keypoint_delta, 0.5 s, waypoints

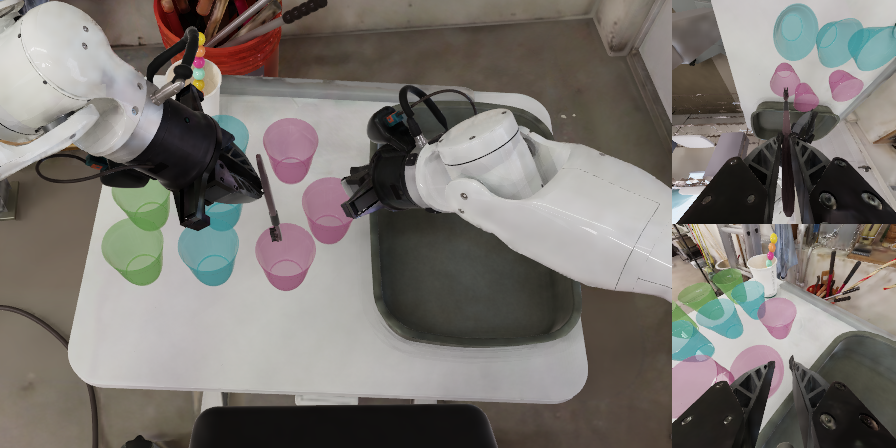R 40 766 510, -49 74 46, 73 7 68, 17. L -62 627 406, 61 79 11, -13 -4 99, 12. Camera 858, 2 87 50, 100 -3 0

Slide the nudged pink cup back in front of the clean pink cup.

R500522500513502510488500487 L500500500501501489498500512
